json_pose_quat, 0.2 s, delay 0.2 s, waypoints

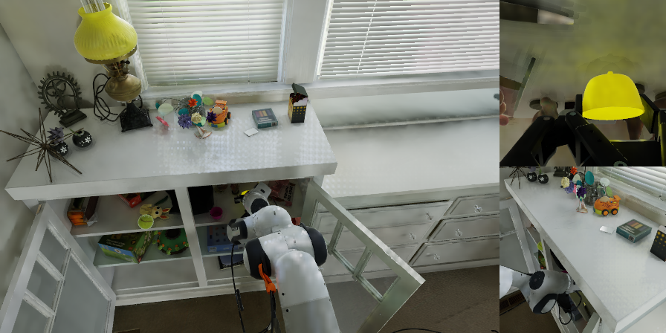R 838 -182 -340, 72 -17 -67, 23 97 1, 57. Camera -16 192 793, 64 -29 -71, -41 -91 1
{"arm": {"position": [0.838, -0.182, -0.340], "rotation": [0.404, 0.109, 0.907, -0.045], "gripper": 0.057}}

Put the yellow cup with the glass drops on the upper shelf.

{"arm": {"position": [0.846, -0.193, -0.356], "rotation": [0.403, 0.108, 0.908, -0.043], "gripper": 0.017}}
